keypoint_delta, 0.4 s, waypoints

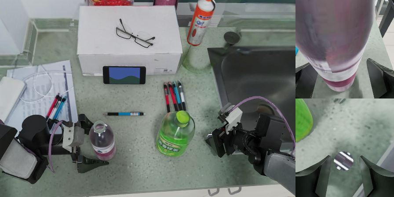R 273 780 289, -54 59 60, 75 0 66, 52. L -74 742 230, 99 9 8, 8 0 -100, 87. Camera 805, 6 88 47, 100 -7 0

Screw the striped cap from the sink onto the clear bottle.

R500502498496499496501499503 L502502505502500504495498512
